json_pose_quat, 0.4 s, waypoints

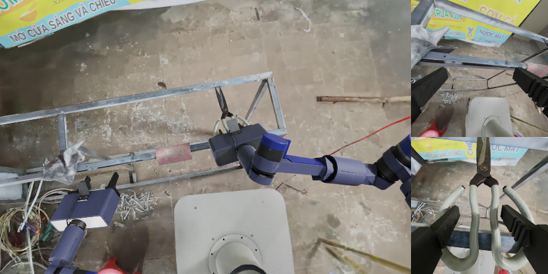R 494 25 1019, 54 12 -84, 23 -97 0, 50. L 380 393 1046, 75 -18 -64, 3 -95 30, 82. Camera 306 111 1952, 18 -1 -98, -8 -100 0
{"right": {"position": [0.494, 0.025, 1.019], "rotation": [0.030, -0.952, -0.109, -0.285], "gripper": 0.050}, "left": {"position": [0.380, 0.393, 1.046], "rotation": [0.134, 0.903, 0.077, 0.402], "gripper": 0.082}}

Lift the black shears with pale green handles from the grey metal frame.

{"right": {"position": [0.499, 0.025, 1.006], "rotation": [0.031, -0.951, -0.112, -0.285], "gripper": 0.009}, "left": {"position": [0.384, 0.384, 1.054], "rotation": [0.137, 0.906, 0.031, 0.400], "gripper": 0.081}}
